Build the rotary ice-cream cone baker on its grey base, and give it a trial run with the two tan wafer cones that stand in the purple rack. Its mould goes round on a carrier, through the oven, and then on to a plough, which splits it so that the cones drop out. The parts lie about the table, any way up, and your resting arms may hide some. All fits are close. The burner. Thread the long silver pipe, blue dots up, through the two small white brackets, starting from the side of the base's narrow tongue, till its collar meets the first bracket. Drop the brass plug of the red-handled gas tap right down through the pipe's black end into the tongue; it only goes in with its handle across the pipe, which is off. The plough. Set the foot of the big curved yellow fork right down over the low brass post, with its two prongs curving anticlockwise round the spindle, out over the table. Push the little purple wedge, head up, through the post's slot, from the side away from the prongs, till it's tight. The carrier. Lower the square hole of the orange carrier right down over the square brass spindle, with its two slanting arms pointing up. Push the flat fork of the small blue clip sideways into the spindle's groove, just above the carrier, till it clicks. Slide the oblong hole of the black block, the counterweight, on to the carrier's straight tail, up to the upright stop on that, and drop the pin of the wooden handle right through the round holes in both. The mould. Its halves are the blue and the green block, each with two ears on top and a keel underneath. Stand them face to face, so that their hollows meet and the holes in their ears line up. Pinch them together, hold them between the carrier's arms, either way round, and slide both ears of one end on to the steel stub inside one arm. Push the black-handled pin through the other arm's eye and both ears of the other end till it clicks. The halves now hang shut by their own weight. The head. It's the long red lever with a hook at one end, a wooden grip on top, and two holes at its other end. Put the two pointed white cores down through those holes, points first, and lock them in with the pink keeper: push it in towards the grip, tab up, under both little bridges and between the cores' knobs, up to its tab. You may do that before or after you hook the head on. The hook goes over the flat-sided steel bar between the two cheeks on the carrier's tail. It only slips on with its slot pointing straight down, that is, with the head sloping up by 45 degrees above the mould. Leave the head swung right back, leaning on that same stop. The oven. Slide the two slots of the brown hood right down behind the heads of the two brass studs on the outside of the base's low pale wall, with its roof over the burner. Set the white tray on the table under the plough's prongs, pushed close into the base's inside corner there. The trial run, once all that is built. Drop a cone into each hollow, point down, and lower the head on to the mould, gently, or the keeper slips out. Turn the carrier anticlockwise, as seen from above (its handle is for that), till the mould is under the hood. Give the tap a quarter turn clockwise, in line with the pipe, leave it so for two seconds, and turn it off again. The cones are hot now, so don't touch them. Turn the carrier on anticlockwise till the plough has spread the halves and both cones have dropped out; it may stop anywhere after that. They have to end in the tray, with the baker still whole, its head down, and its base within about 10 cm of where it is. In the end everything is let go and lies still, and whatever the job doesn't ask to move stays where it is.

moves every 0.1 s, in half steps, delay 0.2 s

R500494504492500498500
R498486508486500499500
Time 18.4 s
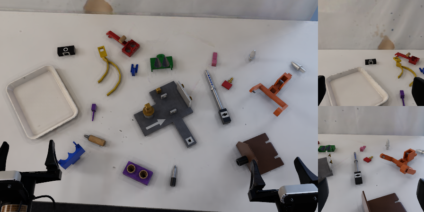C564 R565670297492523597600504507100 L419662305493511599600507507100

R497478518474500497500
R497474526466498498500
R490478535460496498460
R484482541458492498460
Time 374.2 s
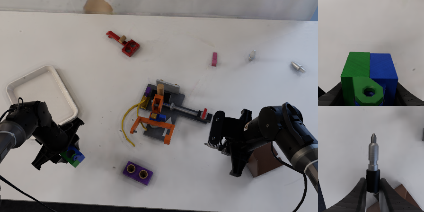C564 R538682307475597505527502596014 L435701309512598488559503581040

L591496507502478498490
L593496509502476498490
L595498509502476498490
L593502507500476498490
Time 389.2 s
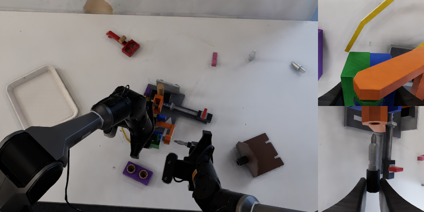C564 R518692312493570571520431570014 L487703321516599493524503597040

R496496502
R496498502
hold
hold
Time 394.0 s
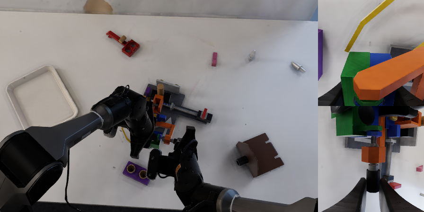C564 R509692314494571570518431570014 L487703321516599493524503597040

R480500505
R478500505
R482500505
R490500503
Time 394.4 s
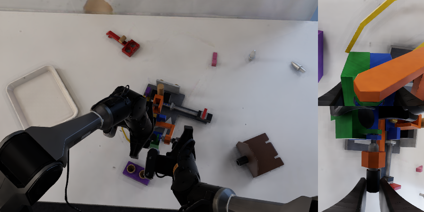C564 R507692315494571570518431570014 L486703321515599493525503597040

R490500503
R490500503
R490500503
R490500503
R490500503
R490500503
R492500502
R492500502
R490500503
R490500503
R490500503
R492500502500496502514 L502500500498498500514
R492500502500496502509 L502500500498498500510
R492500500500496502506 L502500500498500500508
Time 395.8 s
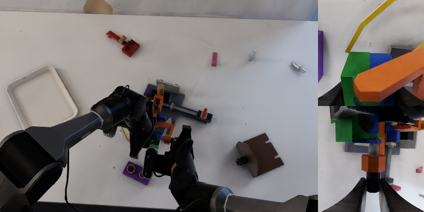C564 R507692315494571570518431570016 L486703321515599493524503597041

L498508498
L496514496496504502500
L496516494496504502500
R500496494 L494506496496506504500
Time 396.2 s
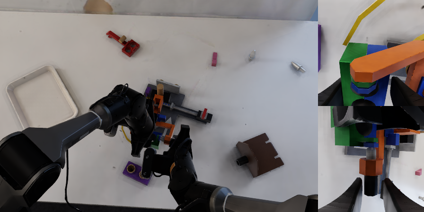C564 R506691315493570571517431570023 L488701321518598495522501598049

R501490486 L490498497498506504500
R503478476 L488484497498506504500
R506468468 L484474499496506504500
R510462463 L482472499496506506500
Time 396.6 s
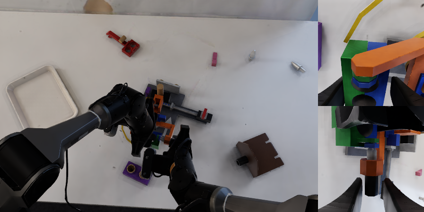C564 R506691314492571570517432571023 L488699321519598495522501598049

R512462463 L482472499496506506500
R511474475 L484486499496506506500
R509484487 L486504497496506506500
R506490496 L486514495496506508500
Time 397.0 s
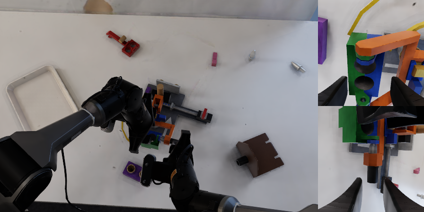C564 R506686309492571570517431571023 L487691322520598495522501598049

R506492498 L488518495496506508500
R504492498 L488518495496506508500
R504492498 L488518495496506508500
R504492498 L488518495496506508500
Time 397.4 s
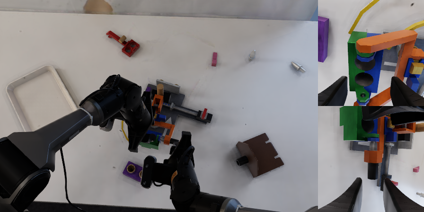C564 R506686309492571570517431571023 L487691322520598495521501598049

R506492498 L488518497496506506500
R506492498 L488518497496506506500
R504494498 L488518495496508508500
R504496498 L488518495496508508500
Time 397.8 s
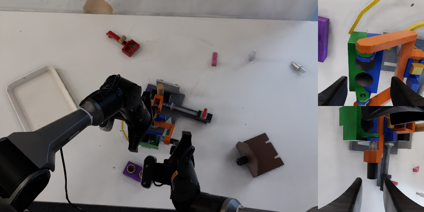C564 R506685309492571570517431571023 L487691322520598495521501598049

R504496498 L488518495496508508500
R504496498 L488518495496508506500
R504496498 L488518495496508506500
R504496498 L488518495496508508500
R504496498 L488518495496508508500
L488520495496508508500
L488518495496508506500
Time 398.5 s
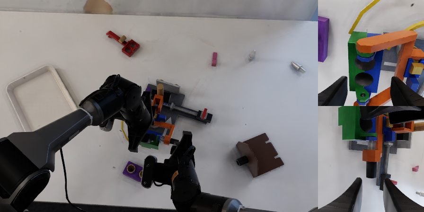C564 R507685309492570571517431571023 L487691322520598495521501598049

L488518495496508506500
L488520495496508508500
L488520495496508508500
L488520495496508508500
R492482504502502508500 L492506504502512506485
R486460509505502514500 L499492514508516504485
R509452524501514518500 L505474526518524501493
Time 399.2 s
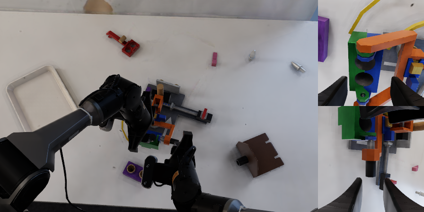C564 R507684309492570571518431570023 L487691322520598495521501598042

R538454536497526520500 L510460532524530501500
R542470532497524512500 L505472524520526503500
R554478531495526510500 L505480522518530507500
R564478531493528512500 L505486520521534511500
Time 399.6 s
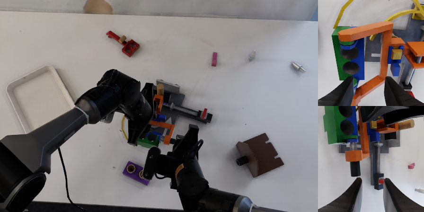C564 R510677312492570571531434568023 L489683327524597505529488595035

R558480529495526512500 L503492518519532511500
R563480527495530512500 L499502516517534515500
R569480524493532514500 L499508516517538519500
R559482521495526512500 L499512514513534517500
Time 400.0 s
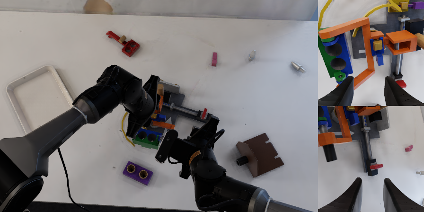C564 R520674316499572570545438565023 L490678331523597512540479589035

R563480517495528514500 L499516514513536521500
R569478516495530516500 L497520516515538523500
R559482513495526514500 L497526514511534521500
R561480509495528514500 L497528516511534523500
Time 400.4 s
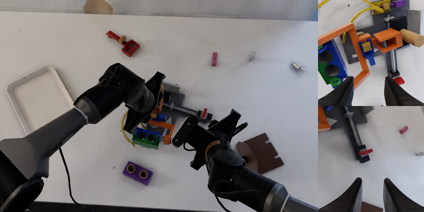C564 R531671319505574567560444558023 L491676333520596519555473579035

R568478506495530518500 L501526520513538525500
R554480507497524514500 L501526516511532523500
R558478503499526516500 L503524518511536525500
R566476501499530520500 L503524520513540527500
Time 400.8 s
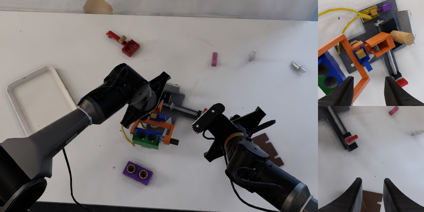C564 R542668320510577563573452548023 L491676336515596524568472568035

R550480499501524516500 L503524516511534523500
R554478495501526518500 L501524516511534525500
R562474493501530522500 L505522522513538527500
R571466486503534528500 L507520526518544531500
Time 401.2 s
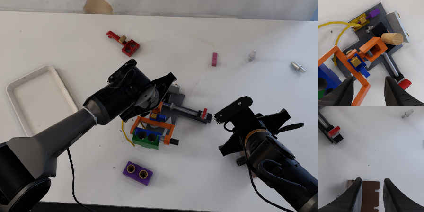C564 R551665319512579561584459537023 L491675338512595529579474556035

R571464482505536528500 L507518528518546533500
R567460478508534530500 L509516528518546533500
R563460477510534530500 L512514529518546533500
R559456473514534529500 L514514529520546535500
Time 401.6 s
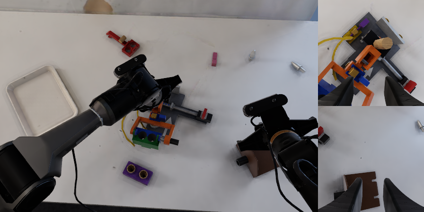C564 R563660316512579559595473517023 L492674342507593536591479536035

R555454471517534527500 L516512529520546535500
R548456469517532525500 L516518529518542533500
R541462472517528523500 L513522527514536529500
R529470478515522517500 L511526523509528526500
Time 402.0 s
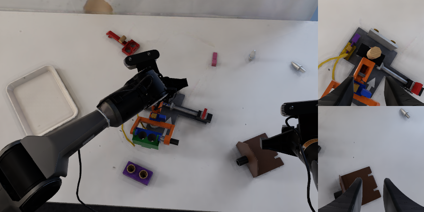C564 R573653310512577563599488495023 L494672346503589545598489515035

R517492487507514512500 L509536522505520520500
R512510495498508508500 L507544520503514514500
R508520498494506504500 L507548520501512512500
R506520500494504504500 L503544516501510512500
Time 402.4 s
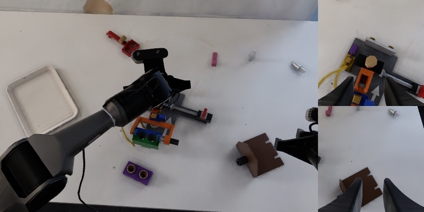C564 R577651306513575565599497485023 L496673349502587548600495506035

R504520500 L499544514499508512500
R504520502496502502500 L497544512499508512500
R504522504494500500500 L495546512499508512500
R504514506 L495542510499508512500
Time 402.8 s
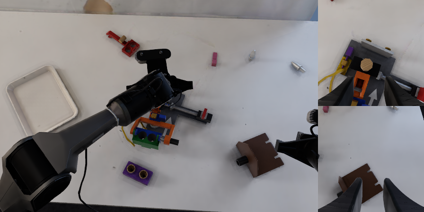C564 R577654305512577563599498484023 L497675350503587549600494505035

R504514506496502500500 L494540508499508512500
R504518506 L494538506497508514500
R504516506 L492538504497506514500
R502512508 L492536504497506514500
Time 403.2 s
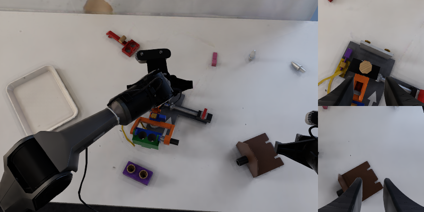C564 R577655305512578562599498484023 L497676351503587549600494504035

R502508508 L492534504499506512500
R505508510 L492532504499506512500
R505508510 L492532504499506512500
R505506510 L492534504497506512500
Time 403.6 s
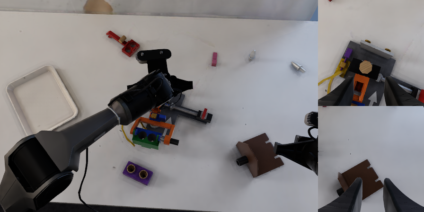C564 R577656305512578561599498484023 L497676351503587549600494504035

R505506510 L494532504497506512500
R505506510 L494532504499506512500
R505506510 L494532502499506512500
R505506510 L494532504497506512500
R504504508 L494532504497506512500
R504502506 L494532504497506512500
R502500504 L494532502497506512500
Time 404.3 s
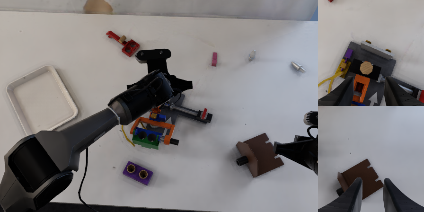C564 R577656305512579560599498484023 L497676351503587550600495504035

L494532502499506512500
L494532502499506512500
L494532502497506512500
L494532504497506512500
L494532502497506512500
L494532502497506512500
L494532502497506512500
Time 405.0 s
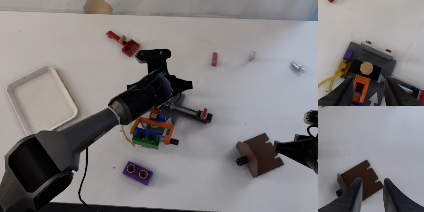C564 R577656306512579561599498483023 L497676352503587550600495504035

L494532502497506512500
L494532502497506512500
L494532502497506512500
L494528502499506510500
L494518502498504506500
L496508500
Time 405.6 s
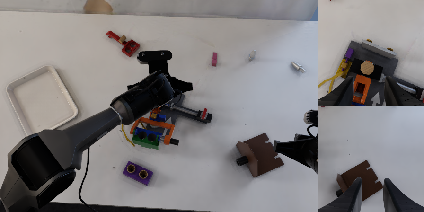C564 R577656306512579561599498483023 L497679352501587548600498502035

L498506500
L500506500
L500506500
L500506500
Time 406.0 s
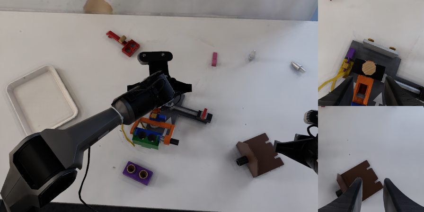C564 R577656306512579561599498483023 L496680352500588548600499501035

L499520510
L499536518502500502500
L499544526
L501546526
L501538522
L501530518
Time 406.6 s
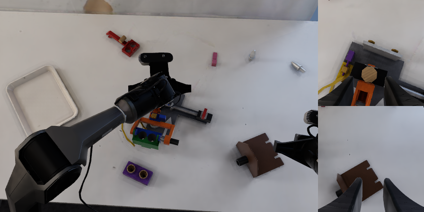C564 R577656306512579561599498483023 L496686355499587549600500501035

L501520512
L499514510
L498508506500500500495
L500506504500500500495
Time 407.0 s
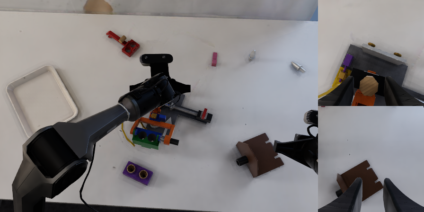C564 R577656306512579561599498483023 L496689357499587549600500501035

L500504502500500500492
L502502502500500498492
L502500502502500498492
L502500502502500498492
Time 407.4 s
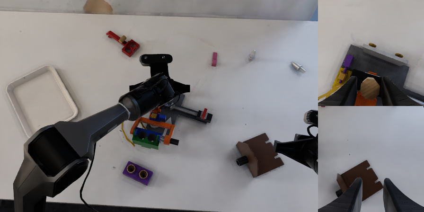C564 R577656306512579561599498483023 L496690357499587548600501501025

L502500502500500500492
L500500500500500500492
L500500500500500500495
L500500500500500500495
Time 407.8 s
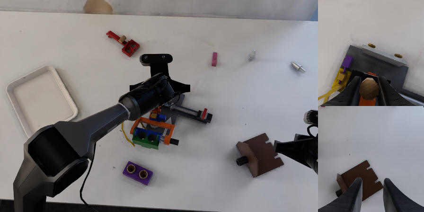C564 R577656306512579561599498483023 L496690358499587549600500501019

L492502502500498500506
L484502503500496500500
L472502503500492500500
L462502504500488500500
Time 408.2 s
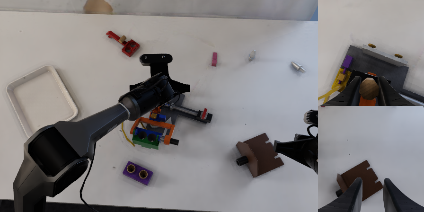C564 R577656306512579561599498483023 L496690358499587549600500501019

L450502503500486500500
L438504499500484502500
L430504494500482504500
L427504488498480506500
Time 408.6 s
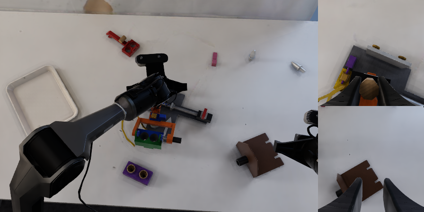C564 R577656306512579561599498483023 L493690358500587549600497505019

L431504480496480506500
L435504473496480504500
L440504465496482504500
L444504459496482504500
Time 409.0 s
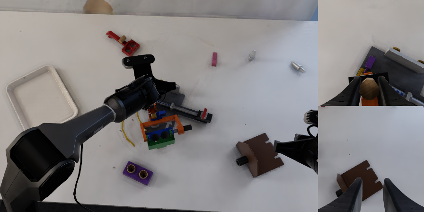C564 R577656306512579561599498483023 L484690356495587550599498514019

L452504454498482504500
L457504450498482502500
L465504450496482502500
L473504451496486504500
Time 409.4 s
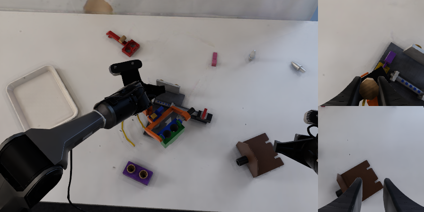C564 R577656306512579561599498483023 L476690351490587549597498523019

L479504453496488504500
L484504465496492504500
L488504467496492502500
L490504468496492502500
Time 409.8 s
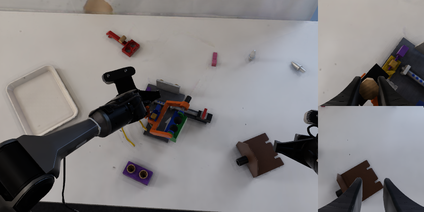C564 R577656306512579561599498483023 L473690346487587548596498529019

L492504464496492502500
L492504466496494502500
L494504466496494502500
L496504466498494502500
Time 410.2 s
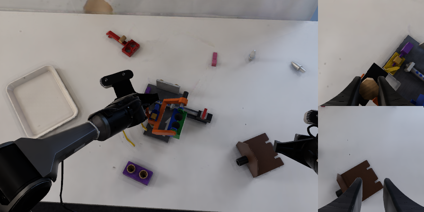C564 R577656306512579561599498483023 L472690344485587547595498533019

L499504472
L499504478
L499504482
L499504482
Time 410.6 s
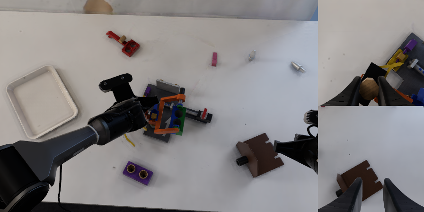C564 R577656306512579561599498483023 L472690342484587547594498535019

L499504482
L499504482
L499504484
L499504484
L499502486
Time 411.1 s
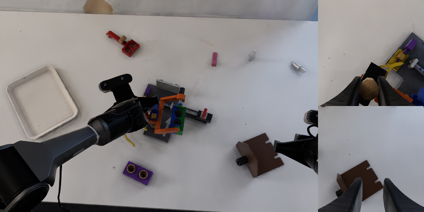C564 R577656306512579561599498483023 L472690341484587547594498535019

L499502488
L499502488
L499504488
L499502488
L499502490
L499504490
L499502490
L499502490
L499504490
L499502490
L499502488
L499504486
L499504484
L499502482
L499502484
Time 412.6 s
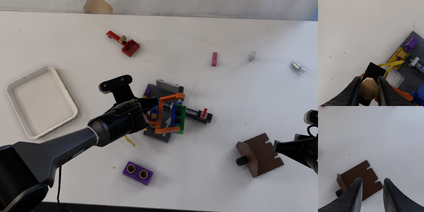C564 R577656306512579561599498483023 L472690341484587547594499535019

L499502488
L499504490
L499502490
L499502490
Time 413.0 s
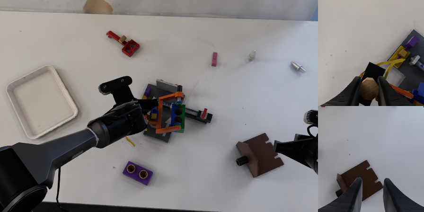C564 R577656306512579561599498483023 L472690340484587547594499535019

L499504490
L499502490
L499502490
L499502490
L499502490
L499502490
L500502492
L500502494
L500502496
hold
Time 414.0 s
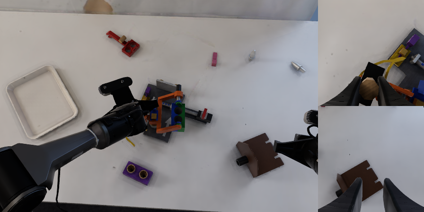C564 R577656306512579561599498483023 L472690339483587547594499535019

hold
hold
L500502498498500500514
L500502500498500500512
L498500502500500500506
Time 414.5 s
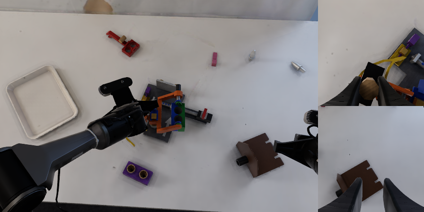C564 R577656306512579561599498483023 L472690339483587546594499535024

L498496508
L498496508
L501494510
L504476500
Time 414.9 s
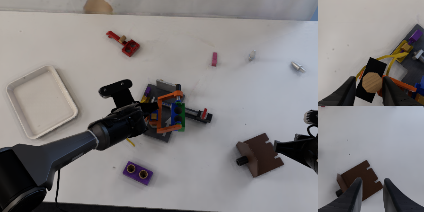C564 R577656306512579561599498483023 L472691337483588545593500535031

L505458490
L518436505500510498500
L533422526498520494500
L537440558496532496500
L528464579494538498500
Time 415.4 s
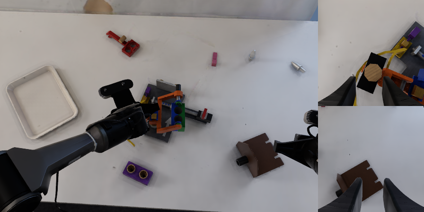C564 R577656306512579561599498483023 L475685336485589544595501531031

L517494591492540500525
L511514596490542503525
L507520600494544502512
L505520604498544500500
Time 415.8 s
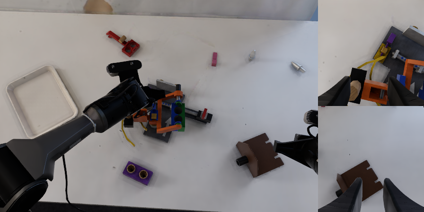C564 R577656306512579561599498483023 L478682347493592539599502512054

L504510580502532498500
L498510582504532498500
L495510590506534498500
L494506582508530498500
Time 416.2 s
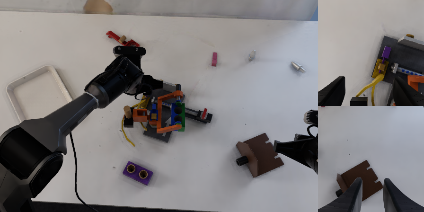C564 R577656306512579561599498483023 L478687358500594535600503491055

L485508587510530497500
L481508593512530497500
L483506589514530497500
L473506592516528497500
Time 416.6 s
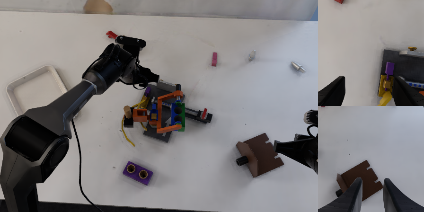C564 R577656306512579561599498483023 L476691368507594534596503474055

L469506596518530499500
L469504592518528499500
L461504592520528499500
L455504595522526501500
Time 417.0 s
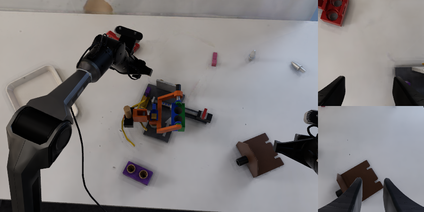C564 R577656306512579561599498483023 L472694380513593535591503458055

L453502593524526501500
L455504587524522501500
L460504576522518501500
L466502568520512501500
